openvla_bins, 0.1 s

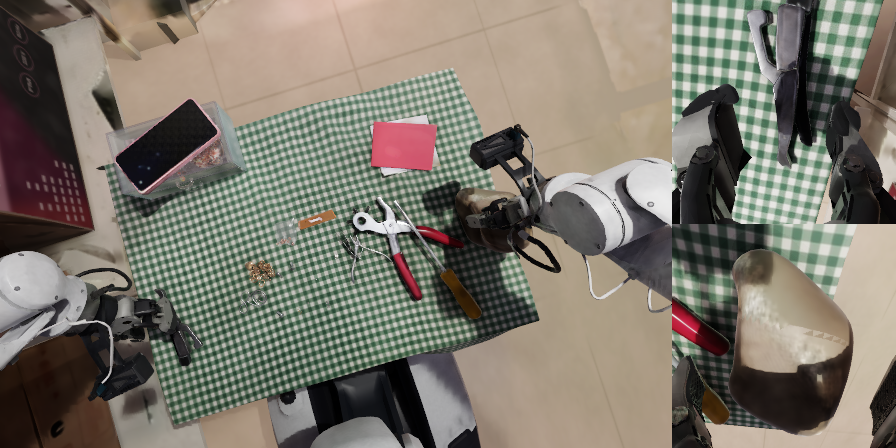R 287 -31 606, -4 -6 100, 91 -42 1, 118. L -324 184 621, 28 42 86, -89 46 7, 55. Camera 683, -1 -3 -100

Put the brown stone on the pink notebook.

128 128 133 128 128 128 251 128 128 128 128 128 128 116
